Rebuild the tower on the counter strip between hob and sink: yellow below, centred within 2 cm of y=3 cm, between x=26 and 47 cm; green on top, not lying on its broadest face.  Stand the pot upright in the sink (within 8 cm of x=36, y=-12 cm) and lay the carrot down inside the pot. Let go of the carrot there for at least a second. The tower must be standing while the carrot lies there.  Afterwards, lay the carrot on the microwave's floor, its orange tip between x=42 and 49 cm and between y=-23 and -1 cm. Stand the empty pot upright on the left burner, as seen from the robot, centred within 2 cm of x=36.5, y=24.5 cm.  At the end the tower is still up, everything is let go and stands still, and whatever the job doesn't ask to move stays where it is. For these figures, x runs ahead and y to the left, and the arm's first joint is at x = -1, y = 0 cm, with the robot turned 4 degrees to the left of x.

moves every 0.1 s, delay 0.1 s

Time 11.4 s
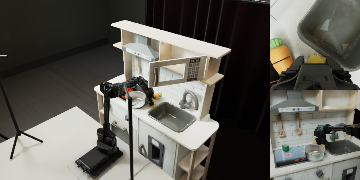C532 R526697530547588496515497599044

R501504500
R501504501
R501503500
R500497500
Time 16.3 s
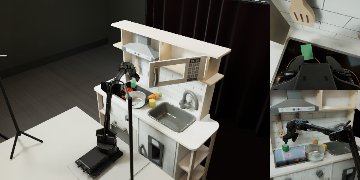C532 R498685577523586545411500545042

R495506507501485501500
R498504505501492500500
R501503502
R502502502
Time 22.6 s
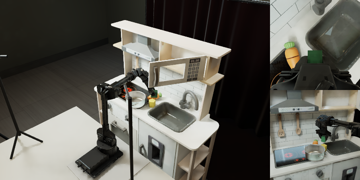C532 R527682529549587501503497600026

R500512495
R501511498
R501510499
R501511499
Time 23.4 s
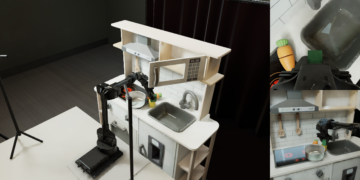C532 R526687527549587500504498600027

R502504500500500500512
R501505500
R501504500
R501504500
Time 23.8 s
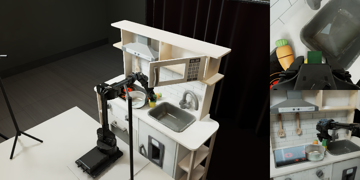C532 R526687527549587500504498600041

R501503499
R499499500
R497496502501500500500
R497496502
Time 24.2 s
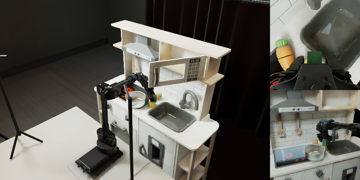C532 R526687527549587500504498600041

R498497501
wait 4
R496490501
R494481500
R491469502
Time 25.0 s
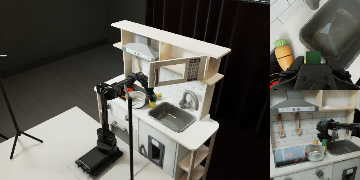C532 R526686526549587499505499600041

R487462503500499499500
R481471508499495500500
R477481513499492501500
R471496517498490502500
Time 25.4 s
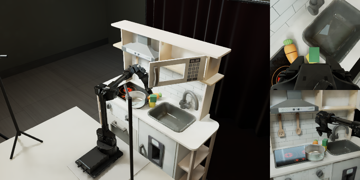C532 R520674528550587499502500600041

R469504519498489502500
R470510518497489502500
R472512516497490503500
R475514513497490503488
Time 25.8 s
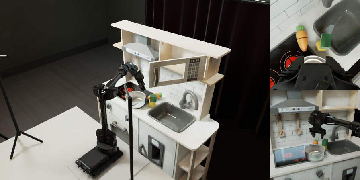C532 R510674535549587505488501599041

R477513512497490503488
R480513511496489503493
R481513512497489502500
R483512511497489502500
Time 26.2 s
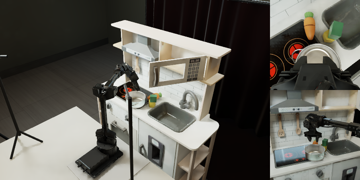C532 R503678538546589507477504597030

R484511510497489503500
R486510509497489503500
R488510508497489502500
R489509507498489502500
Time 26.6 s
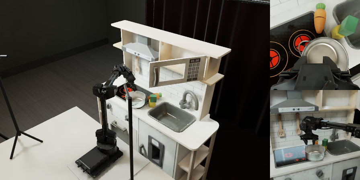C532 R498681541543590509465507594030

R489509507498489502500
R492506504498493502500
R493506504498494502500
R492507504497492502500
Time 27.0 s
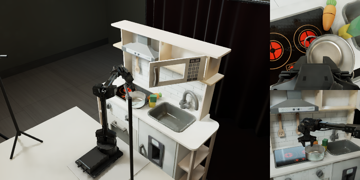C532 R496682543540591512455508589030

R493506504498493501500
R494505504499492502500
R493506504498490502500
R493506504497490502500
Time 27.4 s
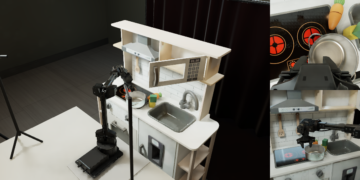C532 R494684544537592514445510583030

R493506504497490502500
R495505503498494502500
R497503502500497501500
R498502502
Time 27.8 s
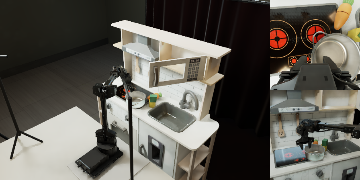C532 R492685545535593514439511579030

R498502502
R498502501
R498502501
R498502501
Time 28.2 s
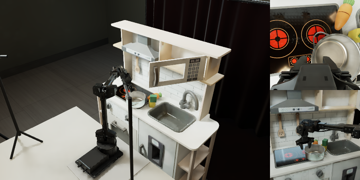C532 R492685545534593515438510578030

R499502500
R499501500
hold
hold
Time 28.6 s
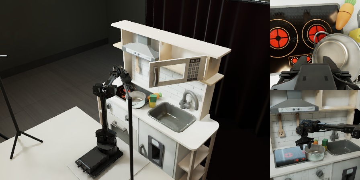C532 R492685545534593515438511578030

hold
R502505500
R504510499
R506514499
R507515499
R507515498
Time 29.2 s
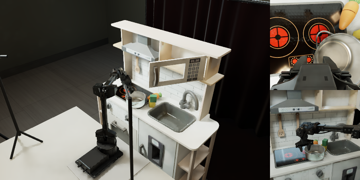C532 R492689546534593516436510576030

R509515497
R509513498
R508513498
R506508498499501500470
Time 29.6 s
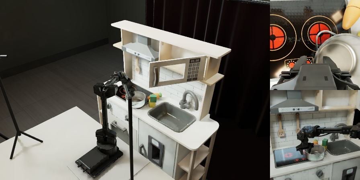C532 R493695546533593516436510576030

R505503498499502500470
R504500499500502499483
R503500499500501499492
R503500499500501500492
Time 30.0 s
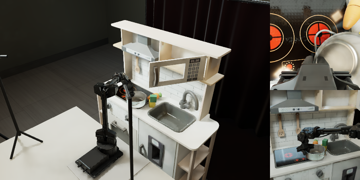C532 R494696546533593515436510576008

R502500499500502500492
R501494499
R499488499
R496481499
R493474499
R494477500
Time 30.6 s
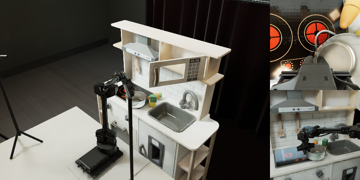C532 R494694545533594512438513577008

R495480501
R495487500
R496491501
R498493500
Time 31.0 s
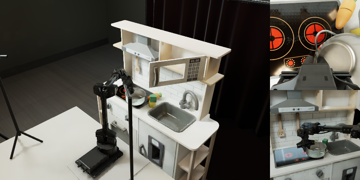C532 R493689544534593512439512578008

R498493500
R498494500
R498494500
R499495501
R499498501
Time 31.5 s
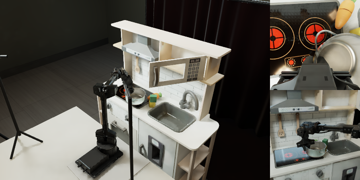C532 R493688544534593513439512578008

hold
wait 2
R501493493501497500493
R501486485500495500493
R506475471501496500493
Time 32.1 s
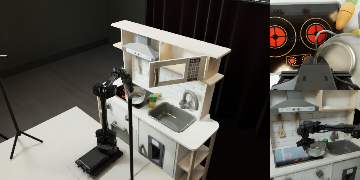C532 R493686544533593515435511575008

R509471461500496500493
R515474460500498500493
R519479465501499500493
R520484467501499500493
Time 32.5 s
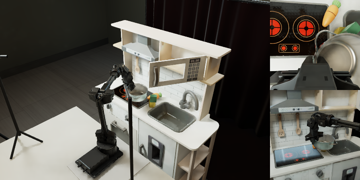C532 R495675532532593518429511569008

R514491479
R518496480500501500493
R524499477499499500493
R532498472499500500493
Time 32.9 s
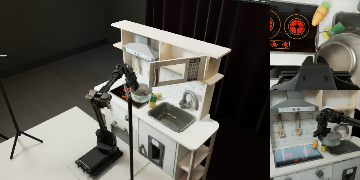C532 R501671523531593520426511566008

R521499482
R523504485501502500493
R529507484501499500493
R536509481500499500493
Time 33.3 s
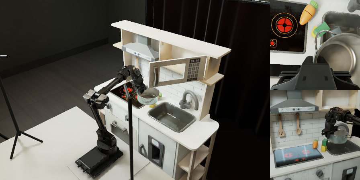C532 R511670515530593520423511563008

R526507486
R525511491500501500493
R530517493501498500493
R536521490500499500493
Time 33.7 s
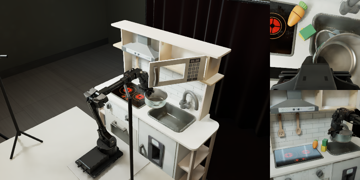C532 R520672512530593521421512560008

R537523491500500500493
R535526495500499500493
R528522498
R528522498500499500493
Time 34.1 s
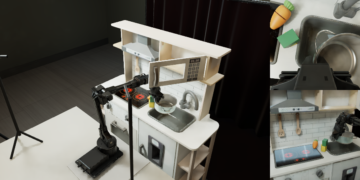C532 R532681510529593522419512557008

R531523500500497500493
R523516499
R517519498501500500493
R515527499501499500493
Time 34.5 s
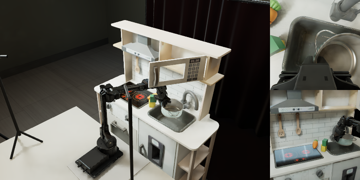C532 R540688510527594522416511554008

R511529498
R505531497
R501530497
R501526497
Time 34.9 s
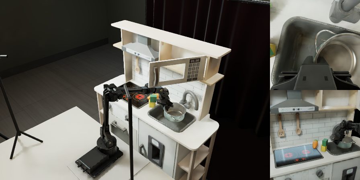C532 R544698511528593524416512553008

R502523497
R502521497
R501520497
R501518497
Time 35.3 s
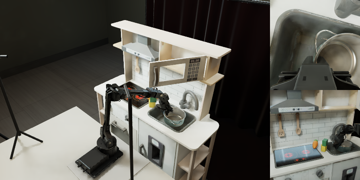C532 R544704511528593524416512553008

R502517497
R501516497
R501515497
R501513497
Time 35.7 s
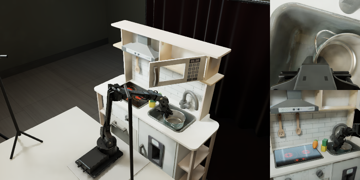C532 R544709511528593524416512553008

R501512497
R501512497
R501511497
R500511497
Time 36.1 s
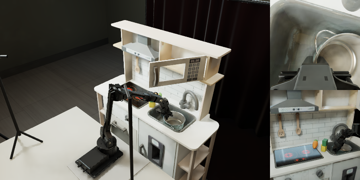C532 R544711511529593524416512553008

R500508497500501500523
R500507496499501500523
R500507496499501501517
R500507497
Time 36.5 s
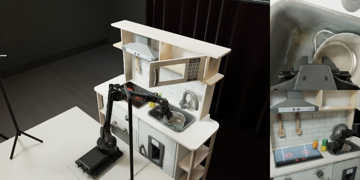C532 R545711511530592525416513553028

R499507497
R500506497
R500504497
R500497500501500499500
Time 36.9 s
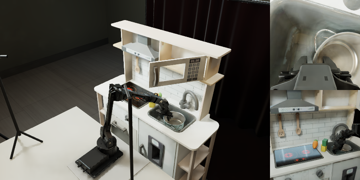C532 R545712511529592524416513553029

R500492502
R500493501
R499496500
R499498500
R500498501
R500497501
R500497501
R499498501
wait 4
R499490499
R498480498
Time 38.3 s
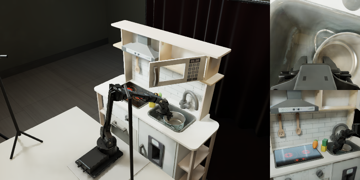C532 R544711511528593524416512553029

R500464499500501500500
R501453501
R507450510502504498500
R512451517502507498500
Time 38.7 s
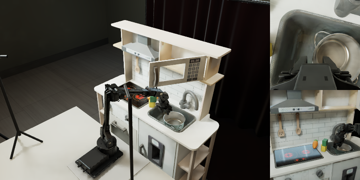C532 R543698511527593524417510555029

R510461526502507498500
R506470535502506498500
R500486539501506500500
R497495541501505500500
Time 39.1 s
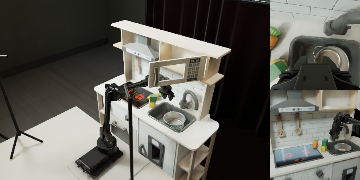C532 R546681520532592524425509566029

R496500527
R494502524500503500500
R492501526501507500500
R489502528501506500522
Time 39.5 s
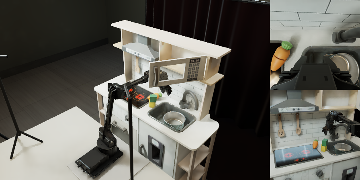C532 R545680532534591523432507573029

R486503527501505500522
R486504523501506500513
R486504520501506500500
R487505517501506499500
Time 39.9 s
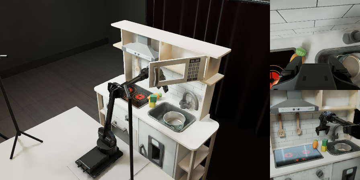C532 R540681540535591522438504579050

R488505516501506499500
R490506514501506499500
R491508513501506500500
R493508511502506500500
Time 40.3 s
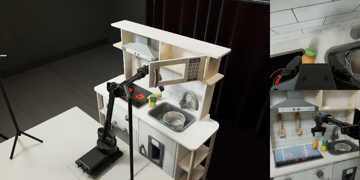C532 R535682545537591520448502585050

R495509509502506499500
R496511506501507499500
R498511506501506499500
R499510504501503499500
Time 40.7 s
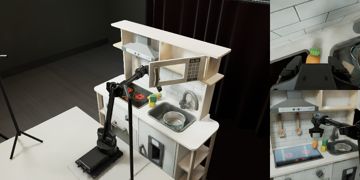C532 R534684547539590519457500590050

R499509504501504499500
R499509503501506500500
R499510504502506500500
R499510504502506499500
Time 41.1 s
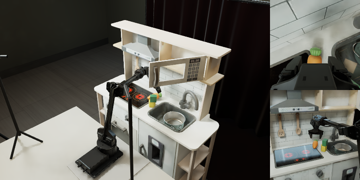C532 R533687547540590517466498594050

R499508503501503499500
R499506503
R500503503
R500503503
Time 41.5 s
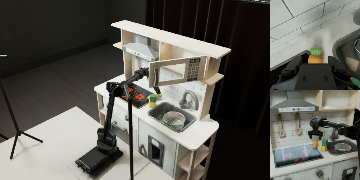C532 R533688548541590516469497595050

R500503503
R500503503
R501502502
R500501501
hold
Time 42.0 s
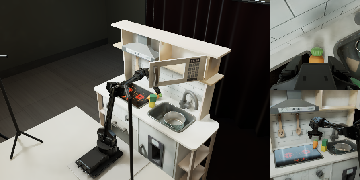C532 R533688548541590516469497595050

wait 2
R502507499
R504514497
R505518496
R506519496
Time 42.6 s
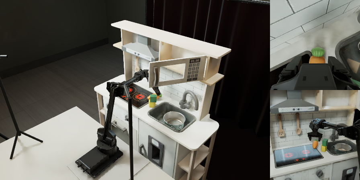C532 R533692549542589517467497594050

R506518495
R506517496499502500500
R505510496499502500476
R503503497500501500476
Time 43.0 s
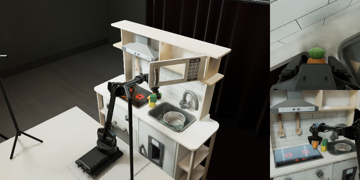C532 R534699548542589516468498595041

R502500497500501500485
R502499498500501500490
R502500498500500500490
R502500498500501500490
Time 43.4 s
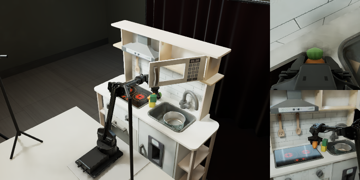C532 R534699548542589517468498595036

R501494499
R500488499
R499480501
R498475502
R498477504
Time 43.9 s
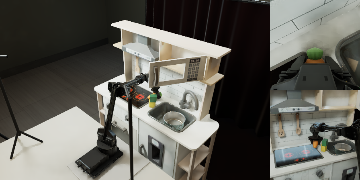C532 R535697548541590514469499595036

R497481504
R497488503
R497493502
R498495501
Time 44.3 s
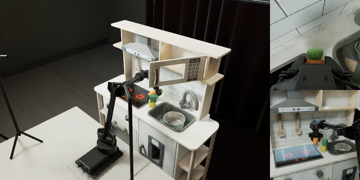C532 R535692548542589514470500595036

R498494501
R498495501
R498495502
R499497502
R499498501
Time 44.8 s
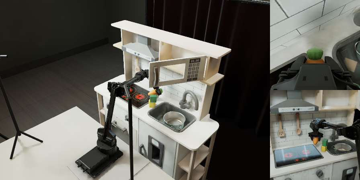C532 R535691548542589514470500595036

hold
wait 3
R497489498502497496490
R494479496503496492490
R493465489504495489490
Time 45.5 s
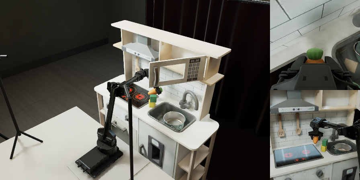C532 R534688547544588516469498595036

R493458485504494488490
R501465477503495493490
R509474472502496497490
R510487478
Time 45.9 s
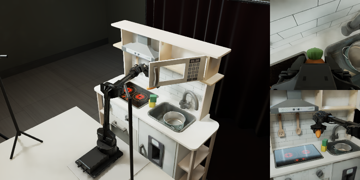C532 R532674541552582523460499592036

R517496474500501500490
R520502471499499502490
R524503467499500503490
R519502477
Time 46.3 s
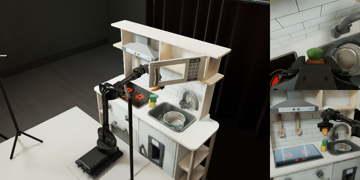C532 R538671531550583524457500590036

R517508478
R519513475499499502490
R521516471499499503490
R518511477
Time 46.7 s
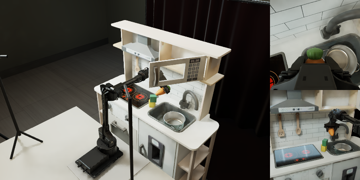C532 R545673523547585524455500589036

R516518480499502502490
R516524480499499502490
R516527479499500503490
R518530476498501503490
